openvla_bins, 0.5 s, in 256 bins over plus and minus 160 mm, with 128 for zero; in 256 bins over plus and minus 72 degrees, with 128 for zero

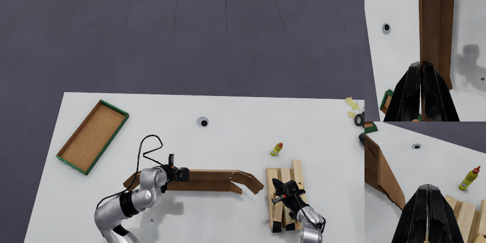R 318 205 947, -37 -53 76, 91 -38 18, 0. L -21 164 915, 36 5 93, -1 100 -5, 2. Camera 1137, -2 -45 -89

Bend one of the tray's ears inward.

128 128 128 128 128 128 0 129 126 160 129 128 128 0
